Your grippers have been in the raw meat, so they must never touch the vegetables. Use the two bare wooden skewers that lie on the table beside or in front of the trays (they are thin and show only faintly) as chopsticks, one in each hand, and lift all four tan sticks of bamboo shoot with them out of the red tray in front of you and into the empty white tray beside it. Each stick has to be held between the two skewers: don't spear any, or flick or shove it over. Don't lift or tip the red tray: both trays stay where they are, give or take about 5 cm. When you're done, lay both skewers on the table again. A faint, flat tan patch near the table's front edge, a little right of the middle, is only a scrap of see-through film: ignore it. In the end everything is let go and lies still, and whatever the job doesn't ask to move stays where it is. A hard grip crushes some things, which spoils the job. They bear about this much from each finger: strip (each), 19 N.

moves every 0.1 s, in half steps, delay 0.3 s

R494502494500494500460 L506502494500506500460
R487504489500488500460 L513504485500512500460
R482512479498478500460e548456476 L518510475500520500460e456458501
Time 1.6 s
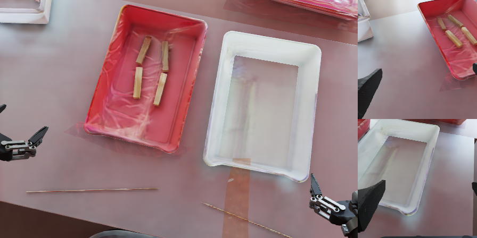C575 R583706283497557582600496507101e547668141 L424707313537558572589499455100e398660167

R478516474498472500460e560448477 L524514468500528500460e448454504
R475524464498468500463 L527524458498532502463
R469524462498466502476 L529524458500534502476
R471528462498464500490 L531528454500536500490
R471530462498464500500 L531530454498536500500
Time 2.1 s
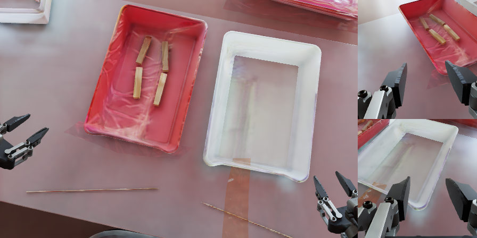C575 R577707280481556581597496526039e555662139 L430708307549557566580499441039e392655168

R471536462498464502500 L531534456498536500500
R467536462498464502500 L533534457500536500500
R469542464498464500500 L533540457500536500500
R467544466498464500500 L533542455500536500500
R467550466498464502500 L533548457500534500500
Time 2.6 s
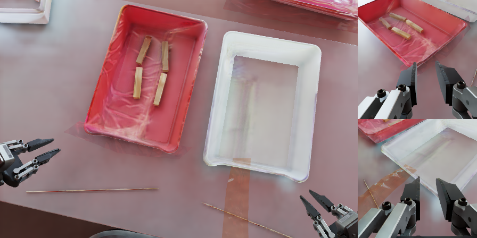C575 R568713270454556570582497557023e568657140 L439714296568556547557500418022e382650174

R467552466498464502500 L533552457500534500500
R480536479498478502500 L520536472500522500500
R483538483498482502500e548486522 L516540479500520500500
R476552478500476500500e557486532 L522552472500524500500
R478556474498476500500 L520552472498524500500
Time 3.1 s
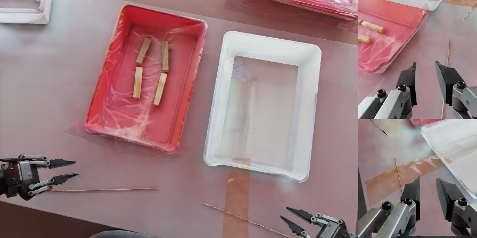C575 R560725261434556550559498581023e582656147 L447725285579556524529500404022e373653185

R483548481498484502500 L514546477498518500500
R489540489498488502500 L509540485500512500500
R491534491498490500500e532494524 L507534487500510500500
R493526492500492500500e532488522 L505528492500508500500
R493522490500494500500 L504522494500506500500
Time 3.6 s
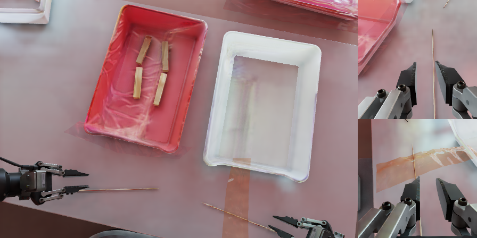C575 R556737257426555538544498590023e590656153 L452737279583555510512501401022e370657193

R496518494 L501520492
R496514498500496500500 L502516494500506500500
R496514498e517496515 L502514496
R498514496500496500500e519494515 L502514496500504502500
R498514494 L502514494
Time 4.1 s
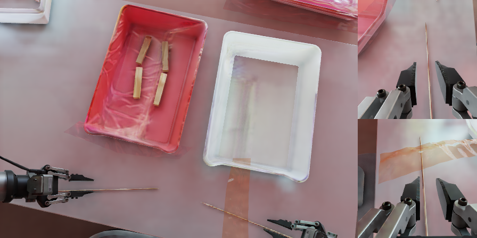C575 R554742255424555534540498592023e595656157 L454742278583555506507501400022e370660195

R496510496498496500500 L502510496500504500500
R498506498 L500506498
L498504500
L496502500
L496502498
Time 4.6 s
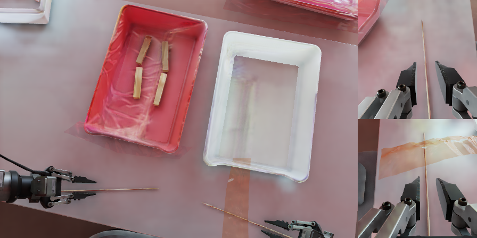C575 R554744255423555532537498593023e597656159 L454744277583555504505501400022e370661197

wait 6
R498504502500500500491 L502506500500500500492
R496508504500500500491 L504510500500500500492
R494508504500500502494 L504510502500500500494
R494510504 L504508504
R494510504 L506510502
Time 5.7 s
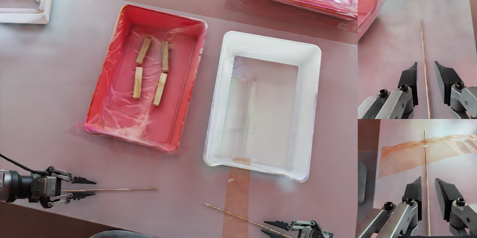C575 R553745255423556531536498593016e597657160 L454746276583555503504501400016e370662198

R494508504 L506510502
R494508506 L506510502
R494510506e505502508 L508510503500500500500
R496510506e505500508 L508510503
R498510502 L508510503
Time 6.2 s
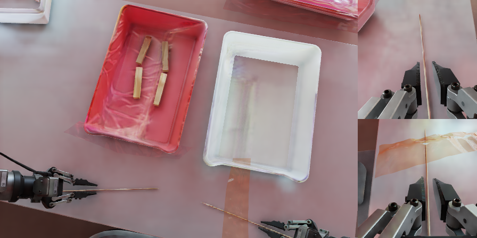C575 R552747255423555531536499593015e597659161 L454748276583556503503501400014e370663199

R500510502 L506512500
R500510502 L506510502
R500510502 L504510502
R500510504 L504510502
R498512504 L506512502
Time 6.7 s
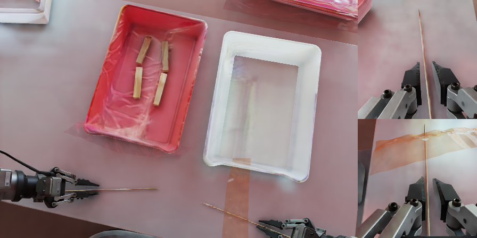C575 R552750256423555531536499593015e597660163 L455751276583556502502501400014e371665200

R498512502 L506512504
R500500500 L500500500500500500500
R500500500 L500500500
hold
hold
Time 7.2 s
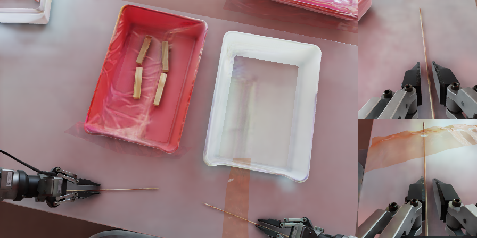C575 R551752257422555531536498593015e597661163 L455752277583556502502502400014e372666200

hold
R500500502502500500495
R500502502502500500495
hold
hold
hold
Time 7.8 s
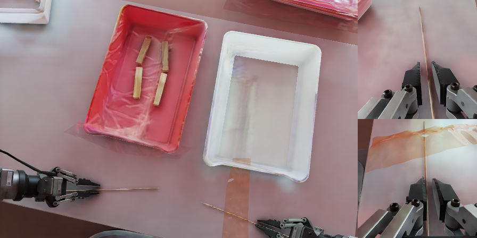C575 R551752256422555531536498593012e597661163 L455752277583556502502501400014e372666200

hold
R500504500 L500506500
L500506500
R502504498 L500504498
R502502496 L500504498
R502502498498500500491 L500502498500500500486
R502504498498500500491 L500502498500500500486
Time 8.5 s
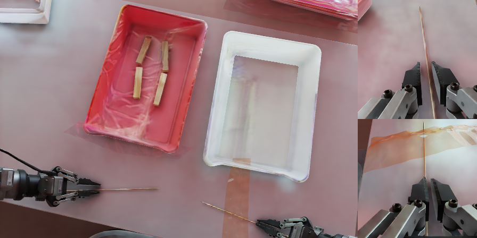C575 R551752257422554532536497593010e596662163 L455752277583556502501502400014e372666201

R500502498 L500502498500500498494
hold
hold
hold
hold
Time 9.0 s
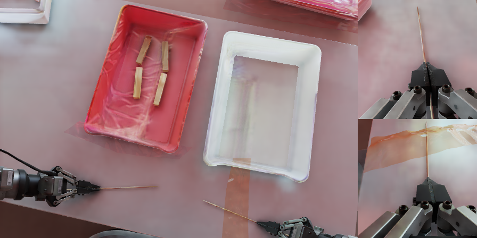C575 R551752257422554531536498593001e596661163 L455752277583556502501502400001e372666201

hold
R500502498
hold
R500500500 L500500500
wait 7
R500492500 L500492500
R500484500 L500484500
R500466500 L500466500
R498450504 L502450504
R498434504 L500432504
R496420502 L498418504
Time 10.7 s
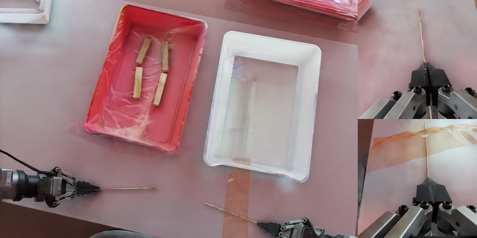C575 R551750256423555531537499593001e597660163 L455751277583556502502501400001e372665200

R496448500 L500446502
R496480500 L500480502
R496494500 L500494500
R498494500 L500494502
R498494500 L500494502
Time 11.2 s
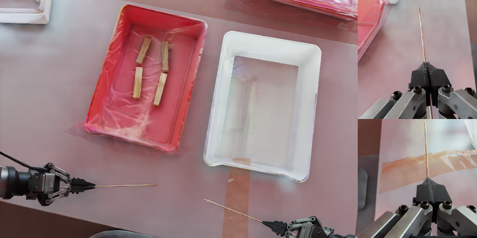C575 R552738257423555531537498593001e599652159 L455738277583555502502501400001e369659197

R498496502 L500494502
L500496502
hold
hold
hold
R498488506 L513486507
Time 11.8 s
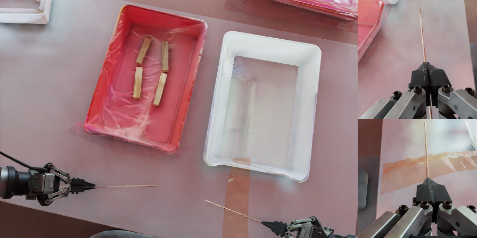C575 R551737257422555531536498593001e600652160 L455737277583556502501502400001e368659199

R499476510 L525476512
R499464518500498500500 L548462524502504500499
R498458522500496500500 L565456531
R498464526 L569458535502504500499
R498470528502496498500 L565468531502506498499
R498474526e528484526 L563472531502506498499
R499484518e524484520 L538484519
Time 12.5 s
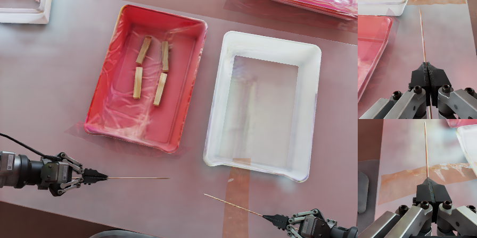C575 R551729261422554530535498594001e602650162 L467729283583556501500501400001e368663204

R501492512498496500500 L542486521
R499490518 L554488528500502502499
R502486528 L567480535
R499492514 L546484521
R499494514500496500500 L548488520502504496499
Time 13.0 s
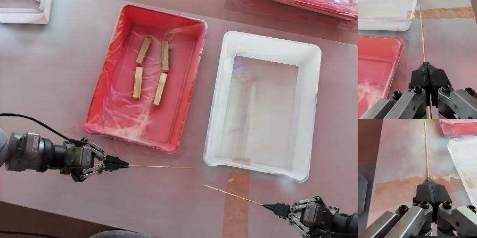C575 R550724266421554528532498595001e607648166 L477725289583556498497501400001e370670213

R498494522e520494531 L560490527
R502492528500496498500 L571488535500504498499
R501498516 L546492521
R501500516 L546494523
R500500520498498500500 L558498530
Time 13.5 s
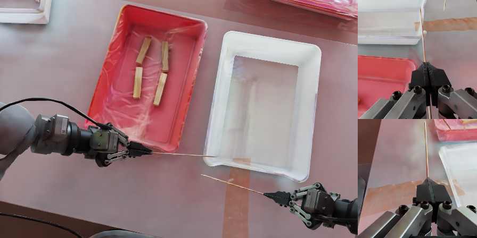C575 R550721272420554526530498596001e611648172 L492722296582557496494501400001e376679226

R502496528 L573490535500504498499
R503498518 L546494521
R501502516500498500500 L546496523
R500504520e512502529 L560500527498502498499
R502500528500496500500e513504533 L573494533500504496499
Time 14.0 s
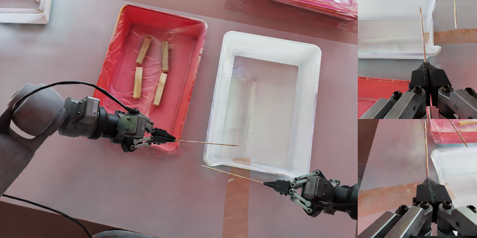C575 R550720277420555525528498596001e613648178 L503721302582557495492502400001e384687237

R503502516 L546498521
R501504518 L546500519500502500499
R500506522 L560502527498504500499
R500504528500498500500 L575496532
R501504516e508502523 L548500520
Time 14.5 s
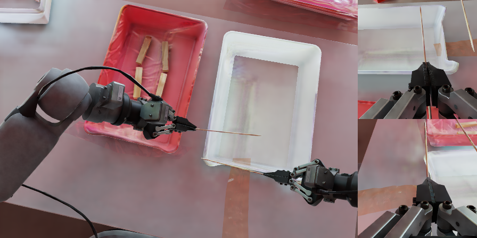C575 R550720282419554523525497597001e615650184 L514721309582556493491502400001e393692247

R501506518498498500500e508502525 L548502518500502498499
R502510522 L560506527500504500499
R498508530500498500500 L575502532
R499506516 L548500518
R499508516500498500500 L547506516498502498499
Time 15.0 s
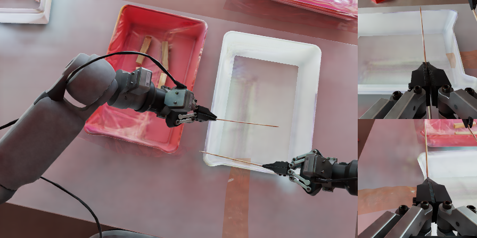C575 R550720287419554521524498597001e615653189 L527721315582556491488502401001e404695256

R498514520e502510530 L560514523498504498499
R494516529500498500500e503510536 L574512526
R499512516 L547508516
R497516516 L547512514500502500499e531490534
R493526519498498498500 L560522520e541486543
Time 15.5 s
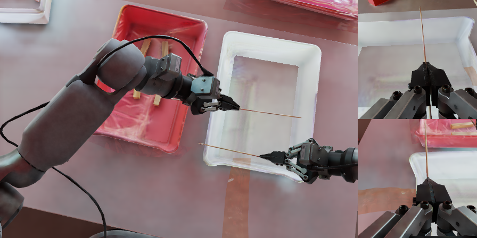C575 R549723293418554519521498598001e614659196 L542724323582556489486501401001e417695267

R490528521 L568522519500506500499
R493518517e502504524 L547516508
R495522510500498500500e504498522 L537518507
R497526508 L534522503
R493526509 L534520501e516488525
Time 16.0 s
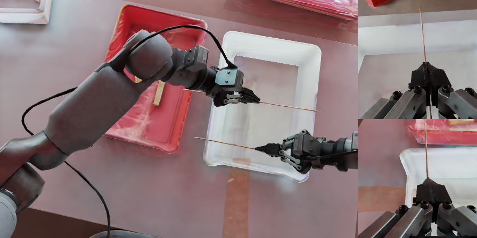C575 R547727298418554518520498598001e613663201 L553728327582556487484501401001e426693275

R492522507 L530516502e508484527
R496514504 L514514501
R498512502e507492510 L506516502
R498514502e507490512 L510514499
R498516500 L512512499e501490516
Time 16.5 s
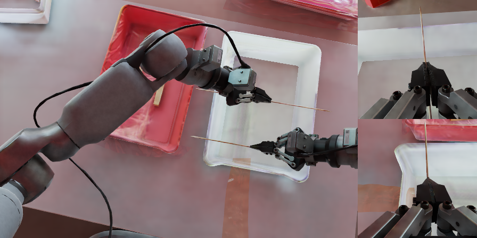C575 R545732299418555517519498598001e612665205 L559732328582556487483501401001e429691279

R498514502 L518508497e502488520
R496512502 L508512499
R496514502 L500516502
R496514502 L502514500
R498510500498500500522e505494508 L504508500500502500521
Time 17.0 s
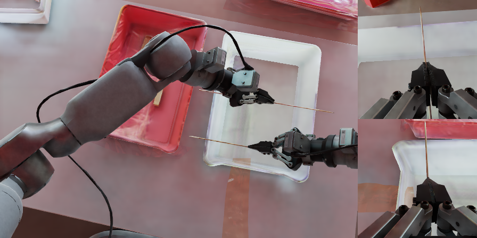C575 R545734300418555517519498598001e613664206 L561735328582555487483501401001e430690281

R500504500500500500522e506492506 L504504498500502500521e499492510
R504504500500500500516 L506500498500500500516e497494510
R502504500 L502502500502500502505
hold
hold
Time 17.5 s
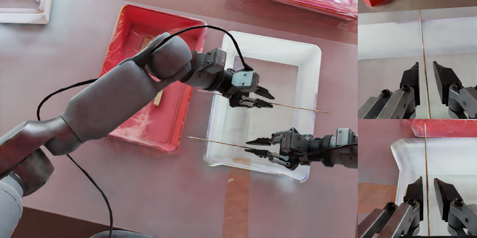C575 R544736300418554517518498598021e613664207 L562736329582555486483501401020e430689282

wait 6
R510486499 L490488501
R520474496 L480474504500500498500
R546470494502500502500 L458470507498500494500
R562472491502500506500 L443472510497500490500
R550488494 L457486509498500494500
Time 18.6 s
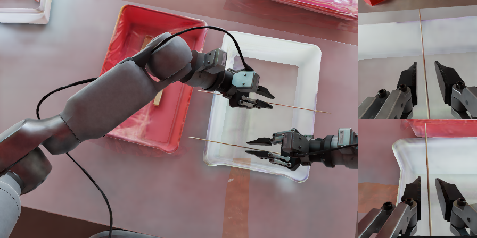C575 R546734300417554516518498598021e613663207 L560734329582556487483502402021e427689282

R546498519500502504500 L463496483498500494500e455500485
R547498539501500508500e497510544 L459496457499500490500e441506466
R548500547502504506500e500504546 L455510457
R536504553 L474504446
R521504563 L485494435500500496500
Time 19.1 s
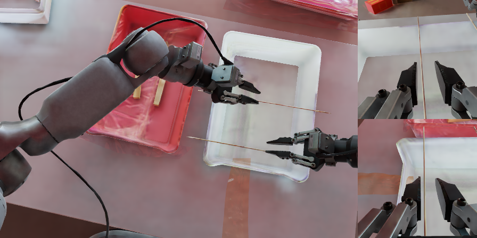C575 R556730300415549516518498598021e614661208 L550730328585550486483501401021e418688280

R513500567 L487498431
R499502566e489502565 L501502434
R483504565e489498565 L515502435
R478504558 L519504438
R463506547 L532506451
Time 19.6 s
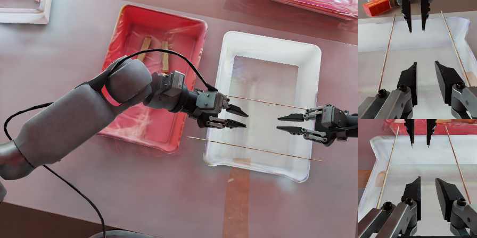C575 R562730317414548518519498598021e611666223 L544731313587548486484502401021e408691269

R451506536 L545506462
R446506528e492498527 L551500462
R467502517e502490522 L534498473
R475504508 L529500484e527512492
R473504508 L531500490
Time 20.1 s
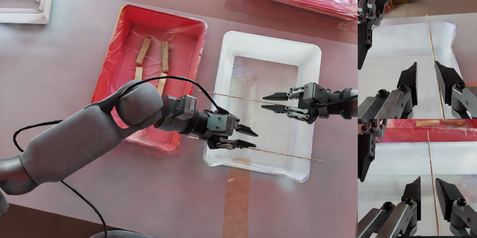C575 R551732328414548518520498598021e608667233 L552733302586549486483502401021e409694265

R468502506 L533498487
R474502506 L527500492
R480502504e503492510 L523500492
R484502503e505488510 L520500494
R488502501 L518500495
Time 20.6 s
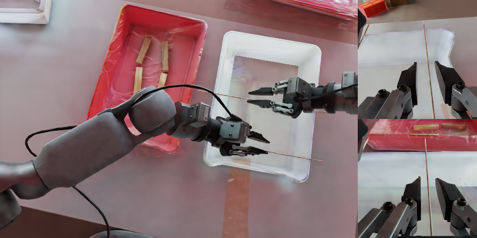C575 R545732330414548518519498598021e607667236 L557733299586548486483502401021e414696264

R490502503 L518498495e509498511
R488502503 L518498495e507496514
R486502503 L515500493
R490500503 L510500495
Re505490508 L510496495
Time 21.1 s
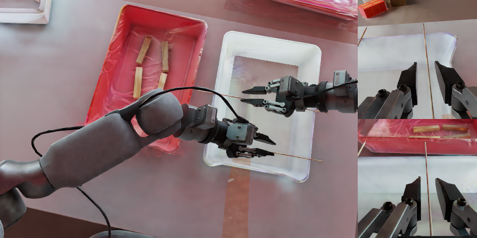C575 R541733331414548518519498598021e608666237 L561733299586548486483502401021e416696265

Re504490506 L510496497
L508496497
L508496497
L506496498
L504498498
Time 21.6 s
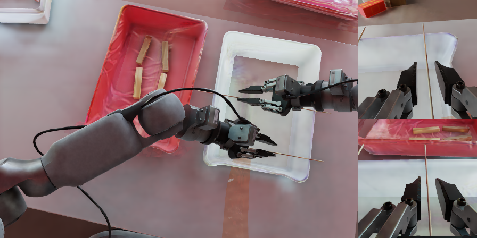C575 R540733331414548518519498598021e608665238 L561734299586549486483501401021e417696266

hold
hold
R500508500500500500493 L498508498498502500492
R500516500500500500493 L496514496498502500492
R500516500498500500494 L496514498500500500495
R500516500 L498512498
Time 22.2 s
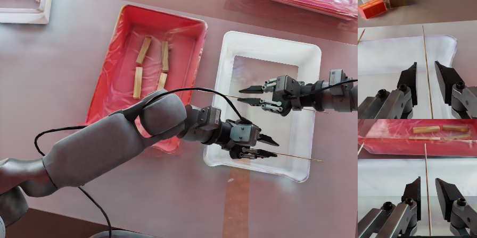C575 R540733332414548518519498598020e607665238 L562734298587548485483501402019e417696265

R500516498 L496516498
R500516498 L496518498e495494508
R500512498 L496514498e495494512
R498512496e503492508 L490516501
R498512496e503492510 L486520507
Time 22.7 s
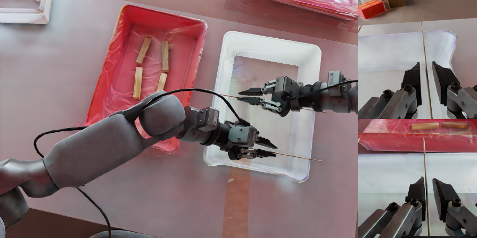C575 R540736332414548518519498598014e606666239 L562736298587547485483501402015e417696265

R502510498500498498495 L488516505500500504495
R502504502500500500495 L490512505500500504495
L490508505
L490508505
L490508503
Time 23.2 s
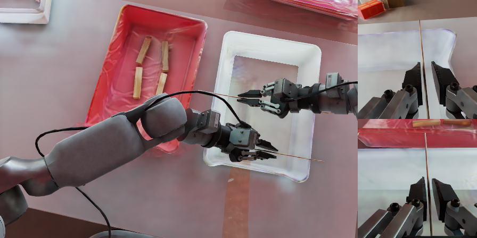C575 R540738332414548518519498598010e606665241 L562738297587547485482501402010e417696266

L490508503
R500500498500500500491 L492506503500500502491
R500500498500500500491 L494504502500500500491
L496502502
hold
hold
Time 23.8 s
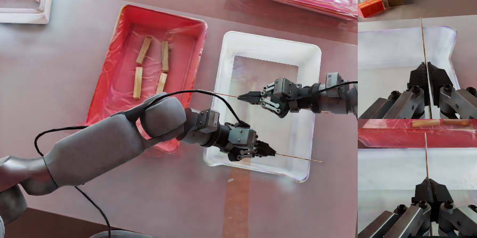C575 R540738332414548518519498598002e606665241 L562738297586548484482501402002e416695267

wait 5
R500484502 L496486502
R500468504 L492468505
R499452514500500494499 L473450516502500504499
R498442522499500490499 L456438525502502506499
R494448527501498488499 L446444534504500506499
R494462527501498488499 L449454536504500506499
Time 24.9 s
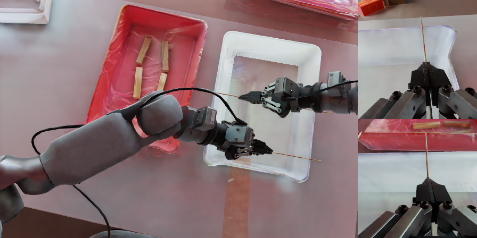C575 R540735332414549517519499598002e608664240 L559736298586549485482500402002e414694267

R496468524499498490499 L450464528503502508499
R498474524499500490499 L448466532505500508499
R496478524499500488499 L446470532504500506499
R494480523499498488499 L446474532502500506499
R492478525499498488499 L446476534503500508499
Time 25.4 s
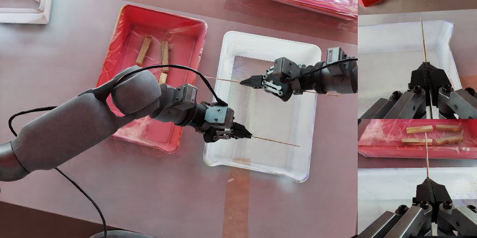C575 R540725338421558516519499598002e610658243 L543726307581557486483500402002e404688272

R494482525499500488499 L444476534505500508499
R494482523499498490499 L446478532505500508499
R494484525499498488499e496476528 L444480532503502508499
R494484527499500488499e496474530 L444478534503502508499
R496484524499500488499 L447480538503500508499
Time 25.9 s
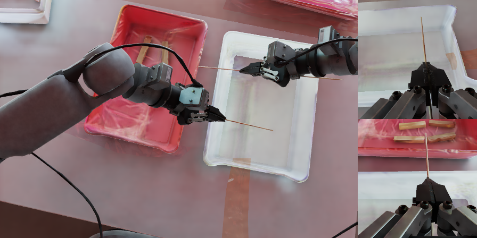C575 R539721343427566515519498598002e609655248 L529723315577563487483500401002e395682275

R492484523497500486499 L447484538503500508499
R488484523497500486499 L445484540503500508499
R486482523499498488499 L445482540505498508499
R488484521499498488499 L447482542505498510499
R486484523499500488499 L447484540503500510499
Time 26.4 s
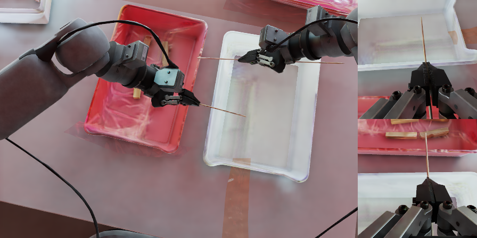C575 R538718350436575514519498598002e608650256 L512719324571569487482500402002e388673279

R486484523497500488499 L449484544503500510499
R482484521497498486499 L449486546503500510499
R480484524499498486499 L450484548503500510499
R478484522499500486499e483468537 L450486548503500510499e486456525
R475486520497500486499e481464540 L452486550505500510499e488454527
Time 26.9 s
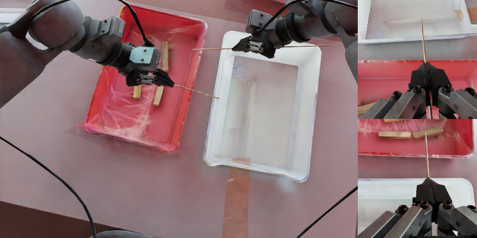C575 R534715354444582512518498598002e604646263 L499716334565575489483500401002e383666282

R474484522499500484499 L452488552505502512499
R472484522499500484499 L456488550503502512499
R467486521497498486499 L458488553503500512499
R463488521497498486499 L458490555503500512499
R467492521499500484499 L462490553503500510499e504456530
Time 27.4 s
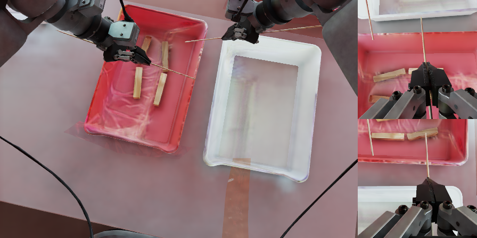C575 R527712360456589510518498598002e597639273 L484713347557582490482500402002e381656288

R467502519497500484499e461466539 L468502553503500510499e506458532
R467514517497500486499e455468540 L460516553503500512499
R475518520499500486499 L463520547503500510499
R487510513499502490499 L490510525
R493516509 L505518512500504502499e509484515
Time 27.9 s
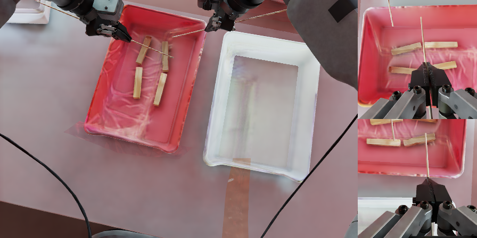C575 R517712364468594507517498599002e588634283 L472713361548588493484501401002e382648294

R499526508 L507528508e509484515
R496532502498500496499e487496509 L504530506
R496526500e487490511 L508522503500502502499
R498516506 L512518501
R502512506 L514516499
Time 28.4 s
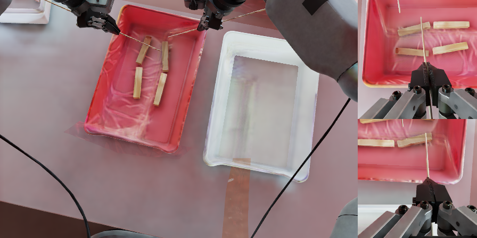C575 R515718366472596506518499598002e582633287 L467719366545589493483501401002e383645296

R498512502 L512514499e507490510
R496512502 L514512501e507486512
R496512502500500498499 L508510501
R498512502e492492507 L508510501500502502499
R498508502e494488504 L512508499
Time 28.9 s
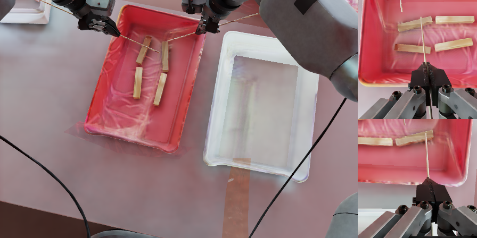C575 R514721367473596506517498598002e580633288 L467723367544589493483501401002e384645297

R504500504 L516502499
R500496504 L516498499
R500498502 L516498499
R500498502 L518498497
L512500497
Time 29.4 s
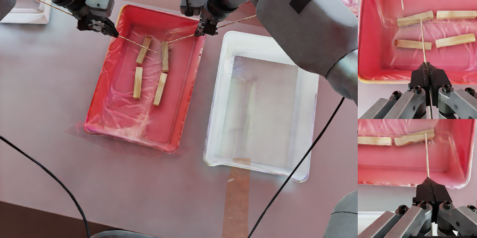C575 R514723367474596506517498598002e579632289 L466725367543590493484500401002e385644298

L508500499
L506500500
hold
hold
hold
